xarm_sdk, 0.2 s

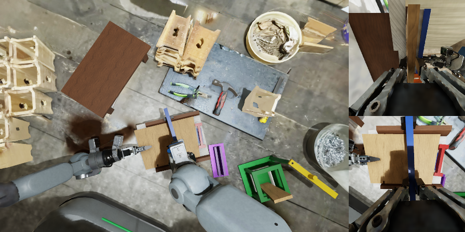R 365 -88 181, 12 11 -99, 67 -75 0, 14. L 337 36 128, 62 -79 3, -1 2 100, 21. Camera 423 -39 1003, 8 4 -100, 41 -91 0
right.set_servo_cartesian([365.1, -88.2, 180.9, 179.9, -9.6, 41.7])
right.set_gripper_position(117)
left.set_servo_cartesian([337.4, 36.0, 127.9, 88.4, 0.2, 38.1])
left.set_gripper_position(172)

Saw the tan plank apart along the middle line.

right.set_servo_cartesian([381.0, -76.0, 183.8, 179.8, -10.9, 41.6])
right.set_gripper_position(0)
left.set_servo_cartesian([335.9, 36.7, 123.3, 89.4, 0.2, 38.0])
left.set_gripper_position(194)
